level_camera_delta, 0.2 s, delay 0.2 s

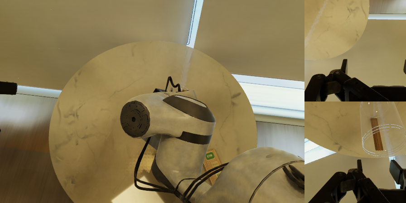R 89 732 365, 35 79 49, -79 -3 62, 49. L -376 569 329, 6 89 46, -99 0 12, 88. Camera 969, 0 89 45, 100 0 0

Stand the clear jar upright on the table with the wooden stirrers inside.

R506492486498500499501
